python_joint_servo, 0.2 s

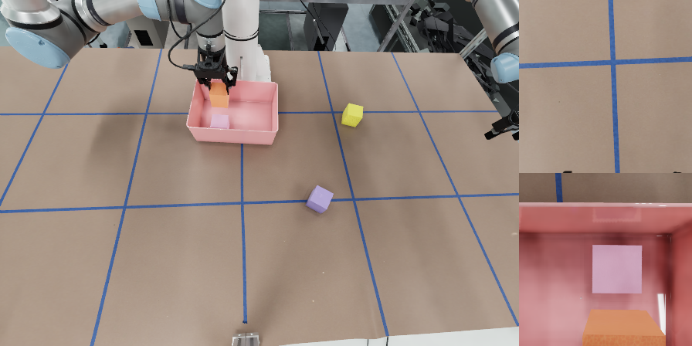R joints 11 -57 119 -108 97 87, 216 -80 135, 0 -1 -100, -8 -100 1, 58. L joints -85 -87 -94 -95 -135 -6, 476 798 197, -1 2 -100, -4 -100 -2, 87. Camera 801 8 698, -41 7 -91, 5 100 5
right.servo_j([0.191, -0.998, 2.076, -1.892, 1.699, 1.517])
right.gripper.move(0.058)
left.servo_j([-1.483, -1.514, -1.648, -1.657, -2.357, -0.103])
left.gripper.move(0.087)

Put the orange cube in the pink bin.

right.servo_j([0.183, -1.019, 1.997, -1.789, 1.694, 1.522])
right.gripper.move(0.018)
